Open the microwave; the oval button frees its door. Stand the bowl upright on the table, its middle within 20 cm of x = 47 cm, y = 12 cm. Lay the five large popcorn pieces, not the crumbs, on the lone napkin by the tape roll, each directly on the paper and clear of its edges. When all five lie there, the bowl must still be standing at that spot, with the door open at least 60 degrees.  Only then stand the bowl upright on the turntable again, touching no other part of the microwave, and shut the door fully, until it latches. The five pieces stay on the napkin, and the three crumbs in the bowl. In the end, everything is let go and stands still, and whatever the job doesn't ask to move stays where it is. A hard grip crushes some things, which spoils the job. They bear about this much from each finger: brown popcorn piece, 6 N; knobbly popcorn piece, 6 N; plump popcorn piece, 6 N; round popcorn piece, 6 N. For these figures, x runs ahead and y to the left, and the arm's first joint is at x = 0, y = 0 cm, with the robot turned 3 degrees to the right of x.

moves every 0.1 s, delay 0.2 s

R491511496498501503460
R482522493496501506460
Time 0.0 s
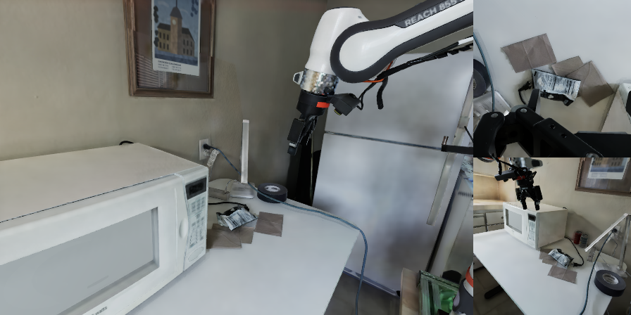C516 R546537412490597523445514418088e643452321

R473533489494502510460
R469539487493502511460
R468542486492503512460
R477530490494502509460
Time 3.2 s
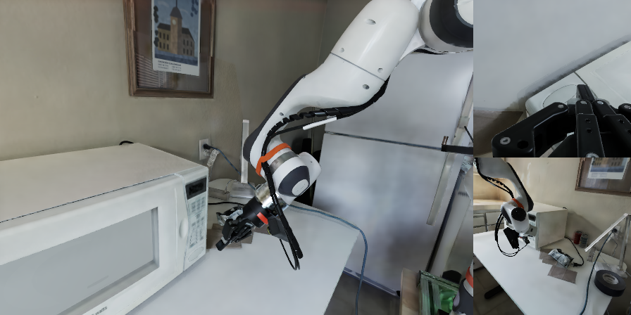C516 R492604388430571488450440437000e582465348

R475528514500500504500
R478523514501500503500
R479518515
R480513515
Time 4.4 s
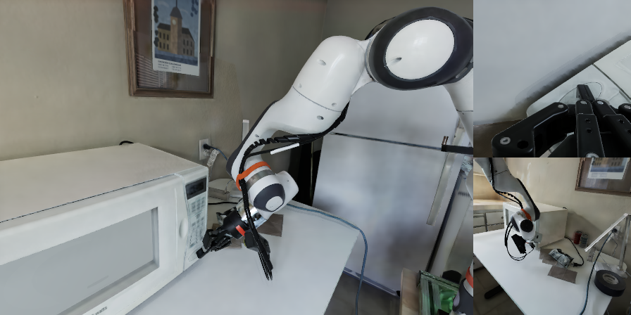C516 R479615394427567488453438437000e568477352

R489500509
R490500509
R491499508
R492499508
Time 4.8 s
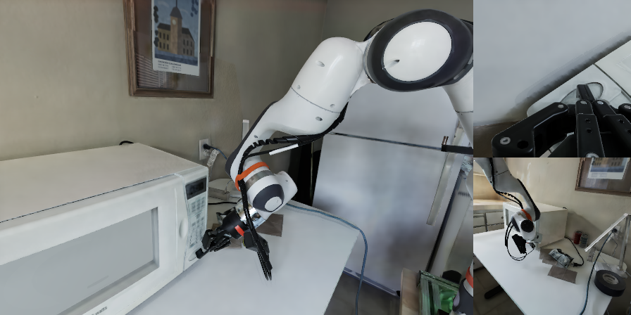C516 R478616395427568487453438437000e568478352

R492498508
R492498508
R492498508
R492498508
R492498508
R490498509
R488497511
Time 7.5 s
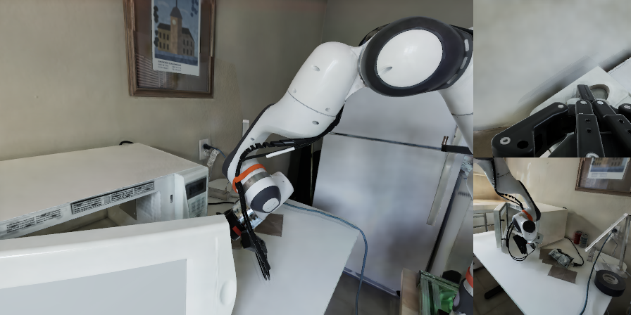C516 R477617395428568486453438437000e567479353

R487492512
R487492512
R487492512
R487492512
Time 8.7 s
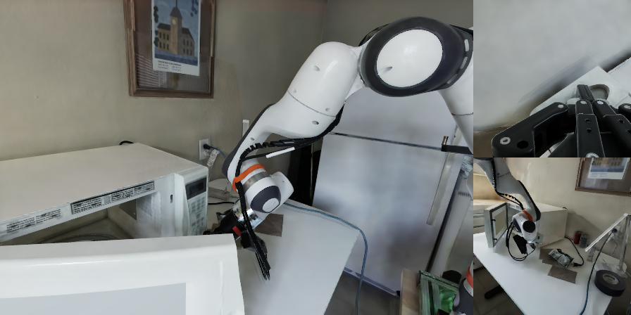C516 R477617395428568486453438437000e567479353

R487492512
R487492512
R487492512
R487492512
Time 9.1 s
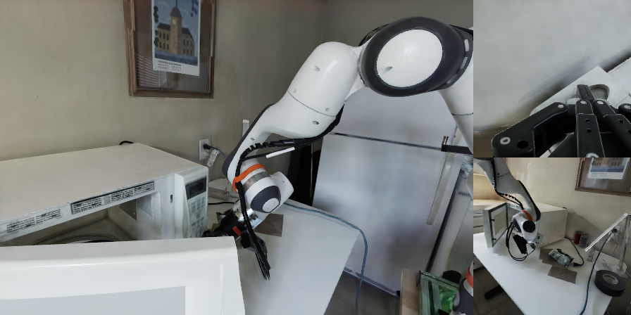C516 R477617395428568486453438438000e568478353

R487492512
R499490504
R512488496
R523486488
R533474471499500500500
R539463457499498498500
R527446447498494494500
R515435440497490491500
R509446453498492492500
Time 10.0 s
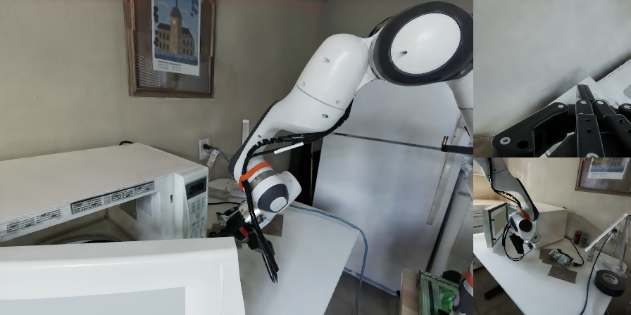C516 R483613388430569484452437438000e573473351

R503445454498493491500
R504448453497492489500
R502445448496490486500
R499440445495490486500
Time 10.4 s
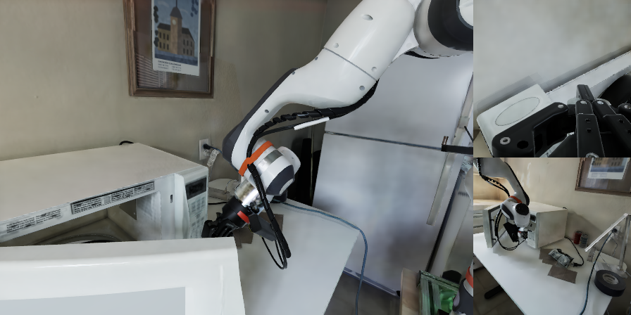C516 R481597375438575475453440435000e583463345

R498437444495491486500
R499437443494490487500
R499439443494490487500
R498441445494490486500
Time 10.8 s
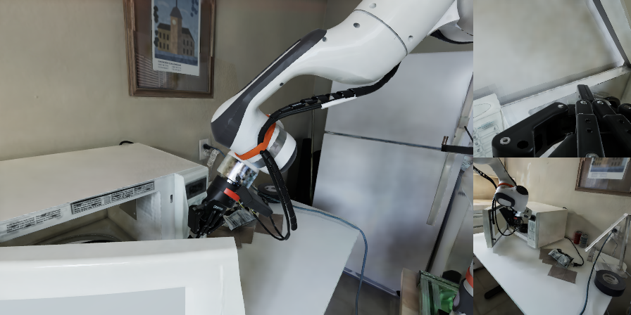C516 R477579359453581466453444432000e592458341

R503454448495492488500
R508467450496494491500
R513478451497496493500
R517489456498497494500
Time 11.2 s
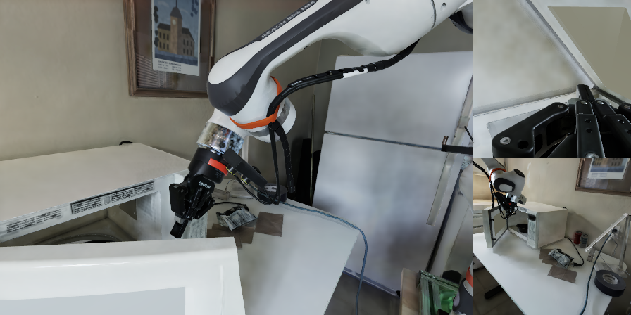C516 R475563344466584458454446430000e598455339

R519494460499498496500
R520498465499499497500
R520500469
R519500471
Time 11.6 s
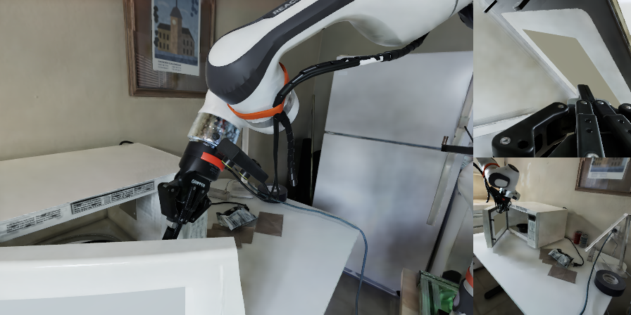C516 R476560332470584456454446429000e601454337

R518500472
R518500472
R518500472
R518500471
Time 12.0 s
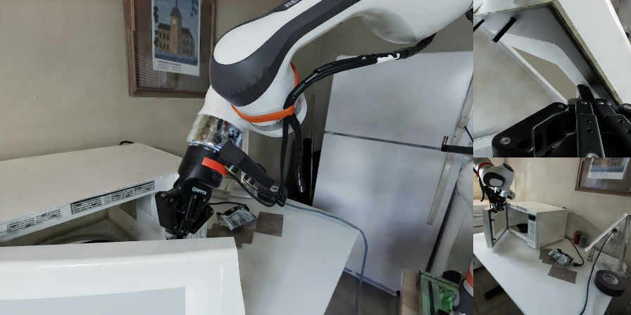C516 R478560324471585455454447429000e603453336

R517499471
R517499471
R517499472
R517500472
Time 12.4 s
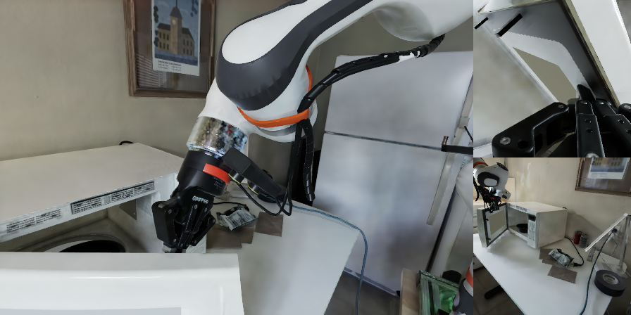C516 R480560316471585455454447429000e604453334

R517500473
R509509491500506500540
R501518509499511501540
R500518514499511501538
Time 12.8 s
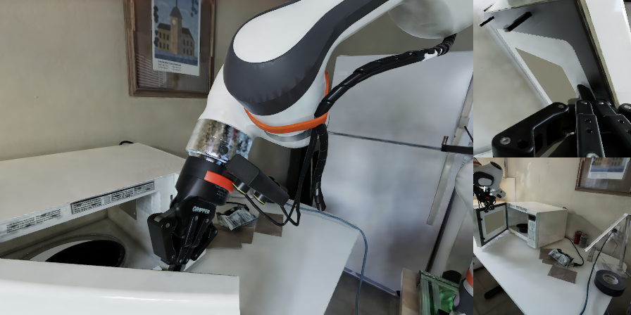C516 R481560309471585456453447429002e605452333

R496524522499512500529
R492528527499513500520
R488531533498514500512
R491527527499511500500
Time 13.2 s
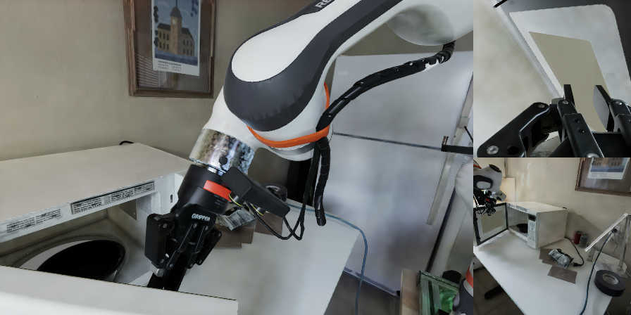C516 R478565315464584460445446436037e603453333

R489527528499511501500
R485526529499512502500
R481527532499513502500
R485523526499510501500
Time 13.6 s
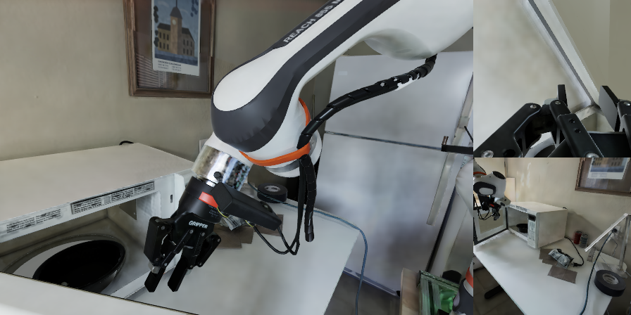C516 R475573324459584464437445445040e597455333

R482524527500511501500
R479524529500513502500
R477525532500515502500
R475526534500518501500
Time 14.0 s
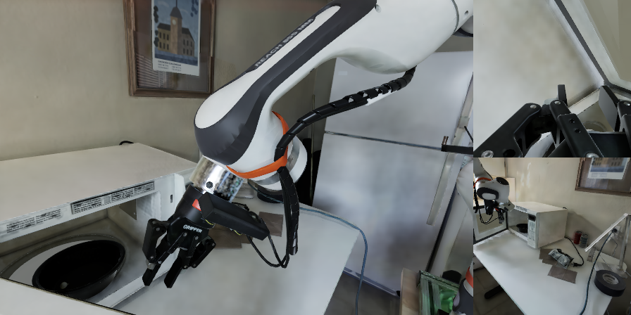C516 R470579332454583469431444454040e590458334

R472526535500520501500
R475522528500517501500
R472520527499520501500
R469517528499523500500
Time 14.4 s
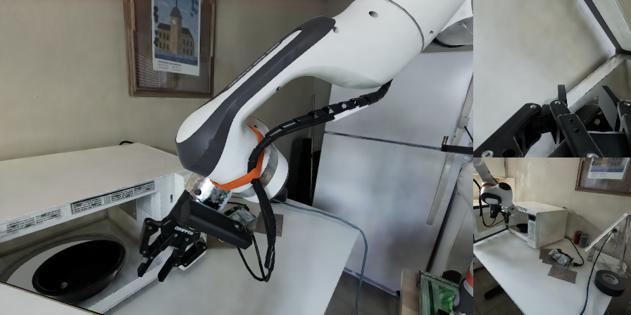C516 R463585343448583478424444467040e582463334

R466515529499526500500
R465514528499527500500
R474512519500520500500
R477512517501518500500
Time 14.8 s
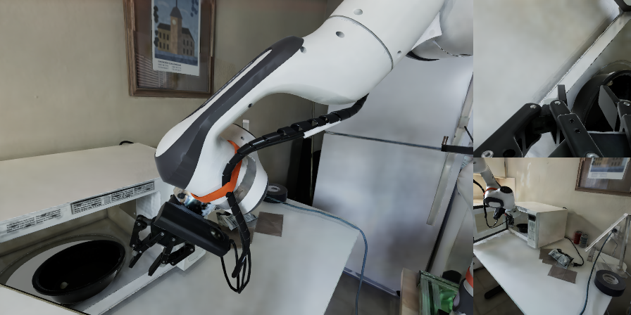C516 R454589351444582490419443487040e575468334

R479510516501517500500
R480508517501516499500
R484507513501513499500
R487507511502511499500
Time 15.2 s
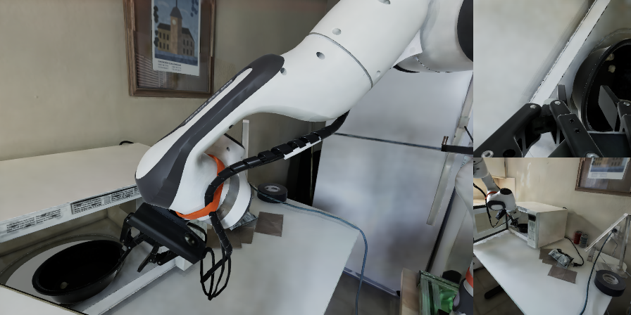C516 R447591356443582499418443502040e569473331

R489506509502509500500
R491506509502508500500
R492505508501508500500
R493505508501507500500
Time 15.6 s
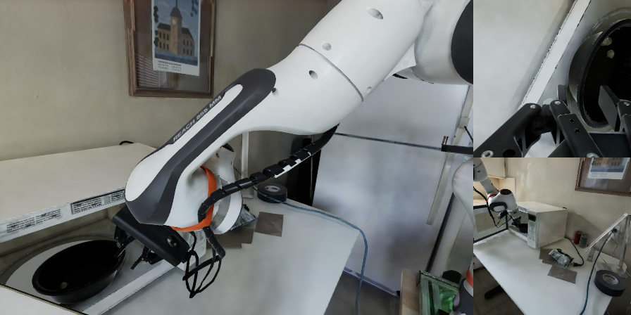C516 R443592359443582505418443510040e565477327

R493504508501507499500
R493504507501507499500
R496504504501505499500
R498505500
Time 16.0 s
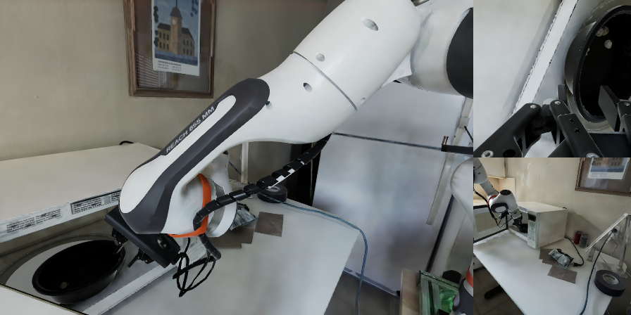C516 R440592362443582510420442515040e564480324

R500504499
R502503500
R502502500
R503502499
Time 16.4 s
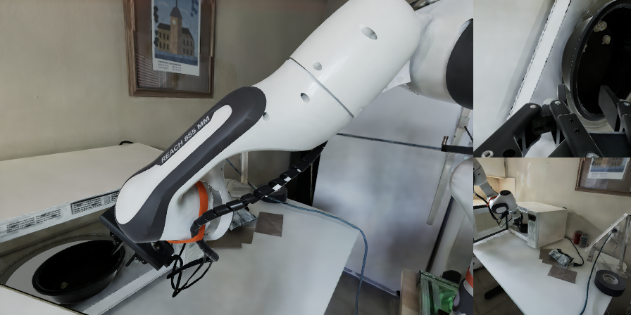C516 R439593362444582512420442517040e563481323

R503502498
R503502498
R502502498
R502501499
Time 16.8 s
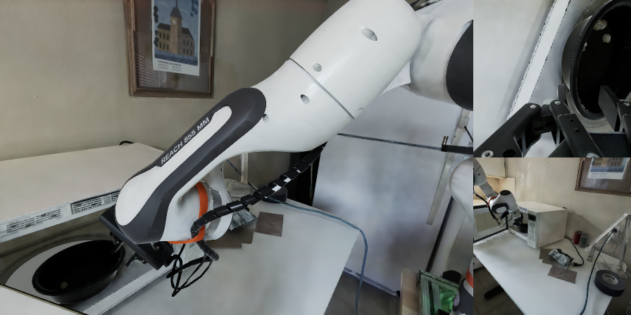C516 R439593362444582512420443517040e562481322

R502500500
R502500500
hold
hold
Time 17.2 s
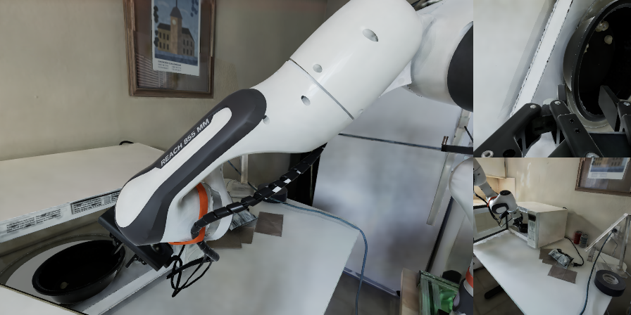C516 R440594362445582512419443517040e562482322

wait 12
R496505500
R491511499500500499500
R487517500
R482522501499500498500
R477526502
R474528504
R474527506500500499500
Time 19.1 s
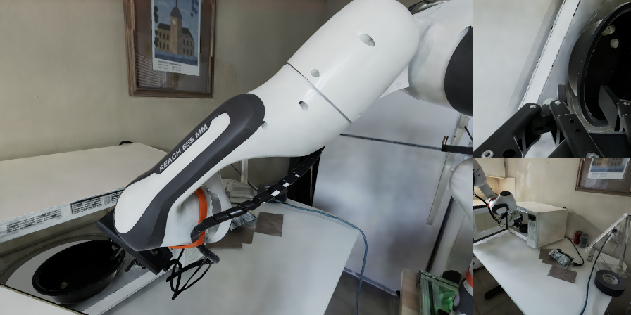C516 R439597360446584510418445517040e561484321

R474526507
R478519507500501500460
R482513507500501500460
R485509506500500500462
